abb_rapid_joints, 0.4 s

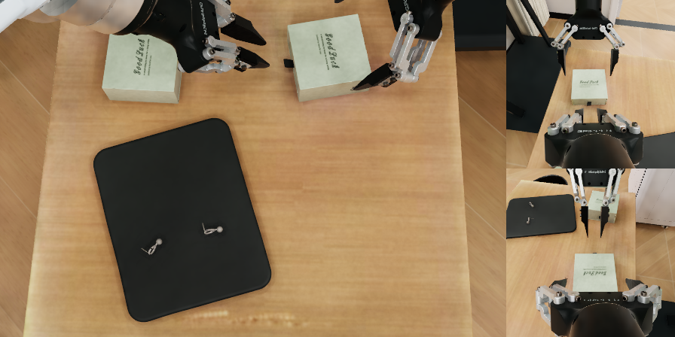R joints 31 72 -89 40 60 4 -76, 633 -51 509, -12 56 -82, 98 21 0, 101. L joints -36 -55 80 -72 -64 27 49, 612 39 528, 12 -58 -81, -98 -21 0, 25. Camera 303 2 1160, 28 6 -96, 6 -100 -4
T_ROB_R: MoveAbsJ [30.9,71.9,-89.2,40.3,60.1,3.7,-75.7], vmax, fine, tool0;
T_ROB_R: g_MoveTo 101.4;
T_ROB_L: MoveAbsJ [-35.5,-55.1,80.4,-72.2,-63.8,27.4,49.2], vmax, fine, tool0;
T_ROB_L: g_MoveTo 24.8;

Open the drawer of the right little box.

T_ROB_R: MoveAbsJ [29.9,72.5,-89.4,40.9,59.9,3.5,-74.3], vmax, fine, tool0;
T_ROB_R: g_MoveTo 101.8;
T_ROB_L: g_MoveTo 24.1;
